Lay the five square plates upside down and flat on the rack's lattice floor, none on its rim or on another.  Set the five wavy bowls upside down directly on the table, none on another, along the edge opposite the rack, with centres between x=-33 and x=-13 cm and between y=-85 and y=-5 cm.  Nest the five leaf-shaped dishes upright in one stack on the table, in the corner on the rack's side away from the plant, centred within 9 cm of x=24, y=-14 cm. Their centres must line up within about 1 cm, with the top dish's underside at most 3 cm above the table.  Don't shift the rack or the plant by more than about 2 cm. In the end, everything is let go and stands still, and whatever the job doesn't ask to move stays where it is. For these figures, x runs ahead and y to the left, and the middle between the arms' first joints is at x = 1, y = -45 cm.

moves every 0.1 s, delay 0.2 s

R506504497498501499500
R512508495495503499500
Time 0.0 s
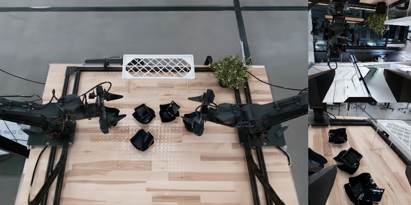C566 R532713340414533539536484592080 L473699334598506519480506598080

R525516492491506499500
R535523490488509498500
R538524493489510499500
R536521497491510500500
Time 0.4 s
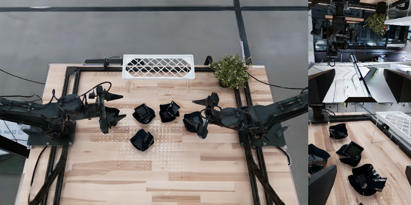C566 R541718336417538541542493590080 L473699334598506519481506598080

R527514499494507501500
R518509500496504501500
R508504501
R503501501
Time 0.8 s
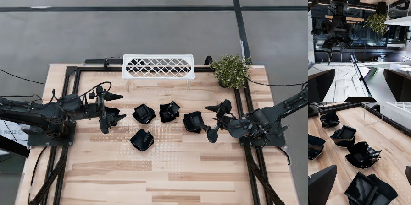C566 R553724335421541546551503586080 L473699334598506519481506598080

hold
hold
hold
hold
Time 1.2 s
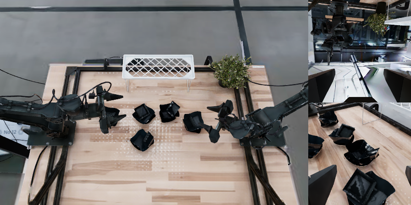C566 R553725335421542546551503586080 L473699334598506519481506598080

hold
R496501498497502496460
R492499496495503492460
R485503493489506484460
R479507491485509478472
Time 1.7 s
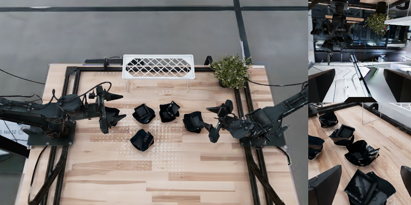C566 R552724335424547546554504584049 L473699334598506519481506598080

R477513491481515476484
R479518492481519475494
R482522494482522475500
R485523495483523475500
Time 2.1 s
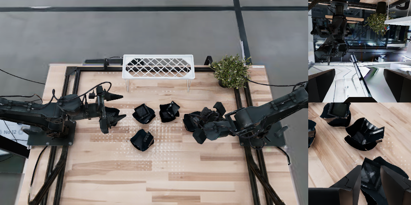C566 R544730332453578543569502572021 L473699334598506519481506598080

R489522496486521479500
R492521497488519482500
R495515498492514488500
R496510499495511492500
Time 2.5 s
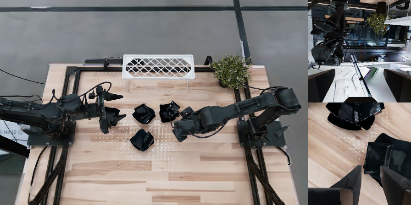C566 R539739330491594533587491549021 L473699334598506519481506598080

R498505500498505496500
hold
hold
hold
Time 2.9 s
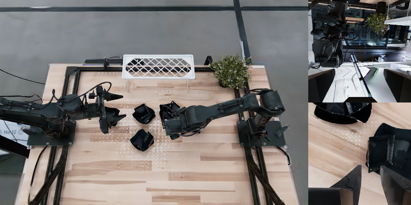C566 R539742330501596529590487541021 L473699334598506519481506598080

hold
R500508502
R499515504
R501524507
R502529508
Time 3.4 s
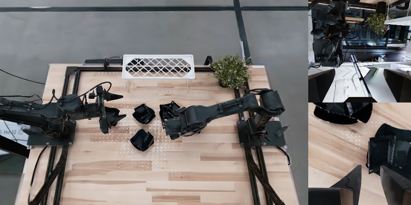C566 R539745331501596529590487541021 L473699334598506519481506598080

R503526507
R502519505
R501510503500500500479
R501504501500500499479
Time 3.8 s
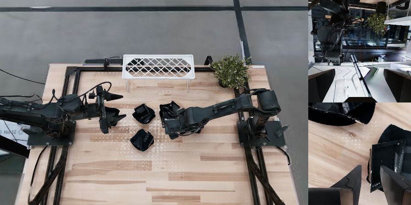C566 R539754333501596529590487541021 L473699334598506519481506598080

R500500500500500500490
hold
hold
hold
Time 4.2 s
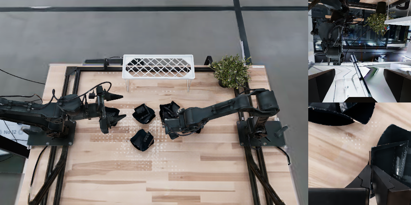C566 R539755334501596529590487541002 L473699334598506519481506598080

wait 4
R500493500 L508501502501502501500
R499486500 L515503503502504501500
R494475500497502506499 L529509510503507502500
R491469501495505511499 L539514515504510503500
R480471504490509522499 L538518520503511502500
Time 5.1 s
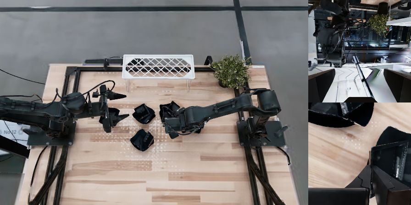C566 R539750334500596528591488541002 L479701336599507514485504599080

R473476506487512529499 L532520521503510502500
R468475508485512534499 L520517517502507501500
R466471510486512536499 L512512512501505501500
R463469512487510537499 L505506506
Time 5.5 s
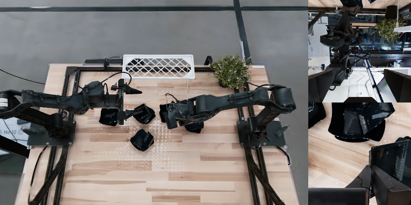C566 R529740336467593516592528525002 L492709344599510501499500600080

R460468513488508538499 L502501502
R462465513489505538499
R466464513491503537499
R473463513493501535499
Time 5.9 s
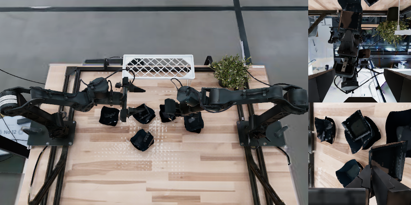C566 R513727341425566509567574507002 L493710345599511499501500600080

R479463511494499533499
R488466509496498529499
R495469506498497526499
R499478503499498519499
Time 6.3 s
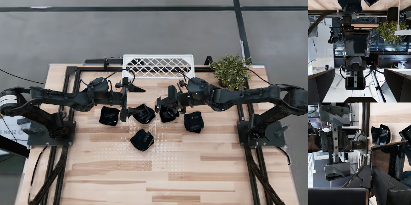C566 R504712346404526505526597500002 L493710345599511499501500600080

R501486502499498512499
R501494501499499505499
hold
hold
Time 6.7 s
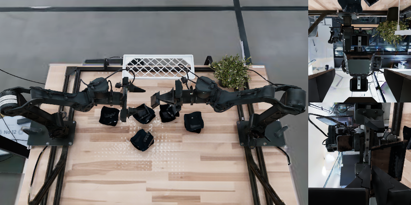C566 R504705347400506502506600499002 L493710345599511499501500600080

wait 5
L507499500500499499500
L514497500500498497500
L523497501500497497500
L529498501500497497500
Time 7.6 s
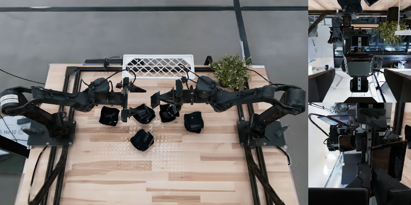C566 R504705347400507502507600499002 L496710345600509500500499600080

L525499500
L518500501
L508501501500500500468
L503500500500500500468
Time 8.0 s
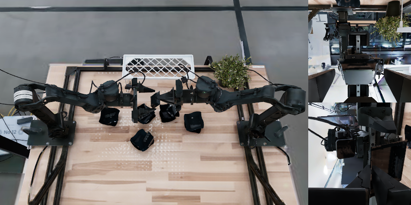C566 R504705347400507502507600499002 L505710346600507503497499600080

L500500500500500500479
L500499500500500500488
L500500500500500500488
L500500501500500500488
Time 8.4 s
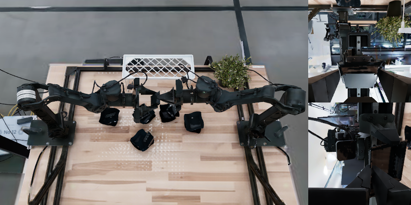C566 R504705347400507503507600499002 L506710346600507502498499600061

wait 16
R500501500500500500525
R500501500500500500525
R500501500500500500519
R501500501
hold
hold
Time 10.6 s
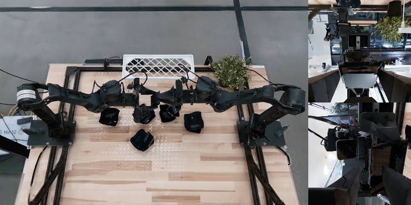C566 R503705347400506502506600499026 L506710346600507502498499600061

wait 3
R506499501 L493499500
R513498501 L487500500
R520503501500501497500 L490502507501499504490
R524509501500501494500 L496505513502498507490
R519525502501502485500 L510507527503497513490
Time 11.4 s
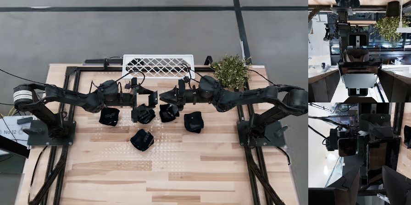C566 R508705347400507503507600499026 L503710347600508503497500600061

R512538503501502477500 L521511537504496518490
R514547502502502470500 L523512547504495522490
R519549501503501466500 L519513551504495525490
R529546497503499464500 L509512552502497526490
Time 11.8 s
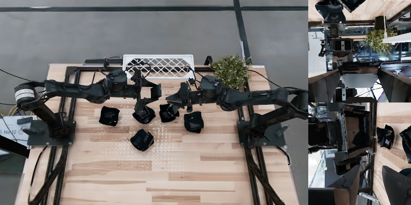C566 R515718348407536505536593499026 L509714360595531509493493600061

R536542495503497464500 L501511551501498526490
R546535492503496464500 L491509547499499526490
R552528491503494465500 L484505543498500526490
R556519490502492466500 L473503537496501525490
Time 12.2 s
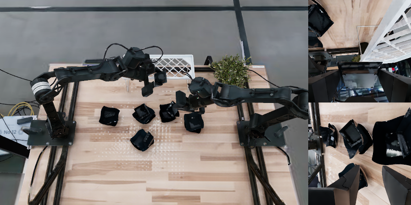C566 R530736346435576505576564504026 L510720381577562513492489599061

R558512490501491467500 L466502532494502524490
R549503491500492473500 L464498523493502520490
R541500492500494479500 L466497516493503517490
R527497495500495486500 L477505509495502511490
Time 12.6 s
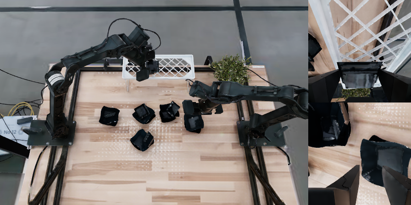C566 R553741342475597500596525515026 L497720394553585505498495600061

R518497497500496491500 L487513505497501506490
R509498498500498496500 L496518501
R502499499 L499516501
R500500500 L501509500500500500514
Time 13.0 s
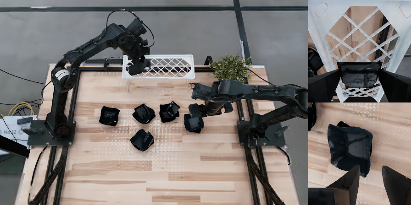C566 R561740340489599499597511519026 L491724397543590500500501600061

L500503500500500500510
L500500499500500500507
hold
hold
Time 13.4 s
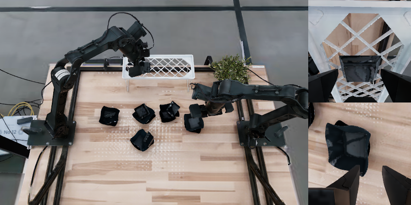C566 R561740340489599499597511520026 L491727397543590500500501600070

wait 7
R498508500 L499494500
R496515501500500501500 L498488501
R496525501500500502500 L495478501
R495531500501500503500 L492472500
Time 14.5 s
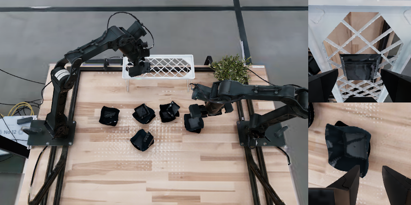C566 R560743340488599499597512520026 L491724397544590500500500600070

R497527499 L493476499
R499520499500499502500 L495484499
R500510500500500501475 L498492500
R501505499500500500475 L500497500
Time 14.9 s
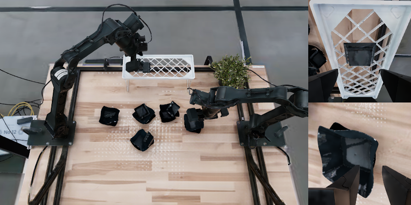C566 R559753340485599500597515520026 L488715397544590500500500600070

R500500500500500500486
hold
hold
hold
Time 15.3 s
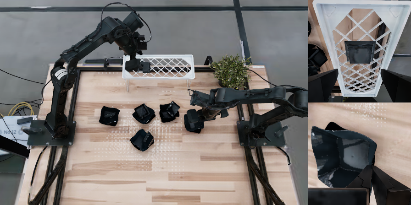C566 R559754340485599500597515520001 L488714397544590500500500600070

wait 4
R499493500 L505498495502500499510
R499485500 L510497489503500497509
R494477501502494503500 L519494474506500493506
R490473501503488505500 L526492463507500489500
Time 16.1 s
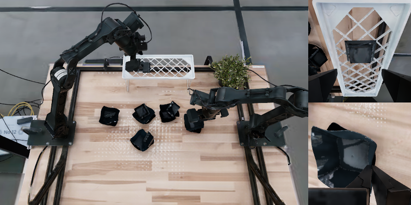C566 R559751340485599500597515520001 L490714395545589502501498600078

R478479501507478509500 L528490448508501485500
R471489501510471512500 L525489440507501483500
R466492501514466515500 L517490434505501480500
R465492500515465515500 L511490432503501478500
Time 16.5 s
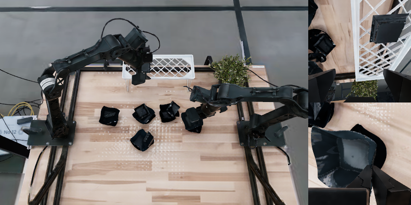C566 R551743340473596502585523547001 L501710376561579510500487599079

R465491499517465515500 L499493432500501477500
R466489498519466515500 L492493432498502477500
R467487497521467514500 L482495436495503476500
R467485496522468514500 L476497439493504477500
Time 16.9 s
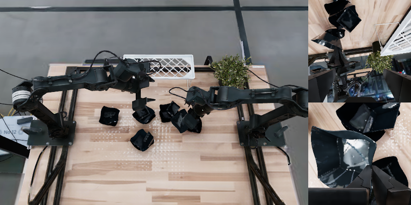C566 R536739340452587505548521585001 L502706348582556510498486599079

R468482495524469514500 L474499451492503480500
R470481494525470514500 L476500461492503484500
R471479492526471514500 L481500476494502489500
R472477492527472515500 L486501484495502493500
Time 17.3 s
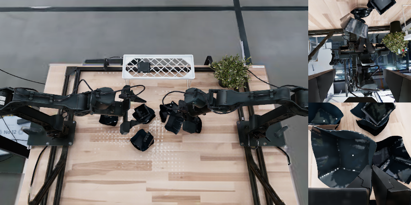C566 R523732338433574506504495600001 L492704327595531502499496600079

R474476490529474515500 L493500493498501496500
R476474490530476516500 L498500498
R478472489531477516500
R480471489532479516500
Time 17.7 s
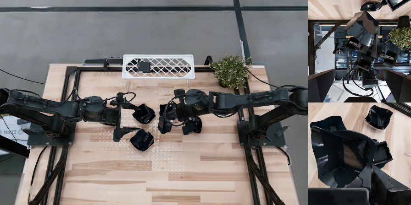C566 R512722334417556504473455585001 L489704323597524500501499600079

R482469487533482516500
R484469487534483517500
R487471488532486516500
R490474489529489514500
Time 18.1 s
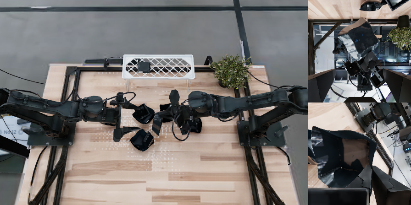C566 R504709329406535501469417547001 L489704323597524500500499600079

R494479491521493510500
R497486495514496507500
R498493498506498504500
hold
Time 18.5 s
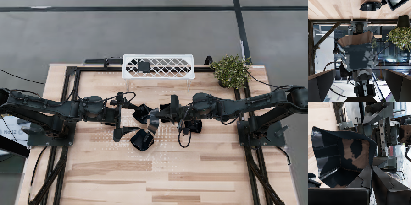C566 R501701326402521498479403515001 L489704323597524500500499600079

hold
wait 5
L506501500
L512503499
L520506500500500499500
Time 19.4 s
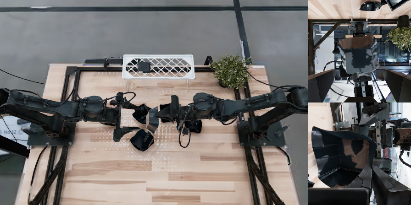C566 R501700326402520498480403513001 L489705323597524500500499600079

L525508500
L522506500
L516504500
L507503500501500500477
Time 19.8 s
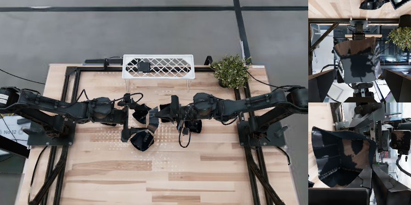C566 R501700326402520498480403513001 L498707323597523500500500600079

L502501500501500500477
L500501499500500500485
L500502499500500500487
L500501500500500500487
